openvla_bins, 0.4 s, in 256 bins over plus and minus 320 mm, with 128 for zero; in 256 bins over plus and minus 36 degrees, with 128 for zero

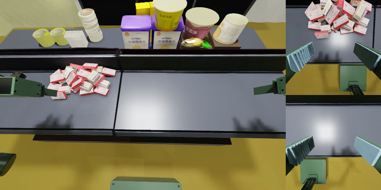R 424 -13 369, 2 11 99, 100 2 -3, 86. L -369 -7 411, 2 10 100, 100 1 -2, 86. Base. Head 0 24. Camera 520, -2 -46 -89

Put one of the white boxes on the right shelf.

128 128 128 128 128 128 255 128 128 128 128 128 128 255 135 125 128 128 128
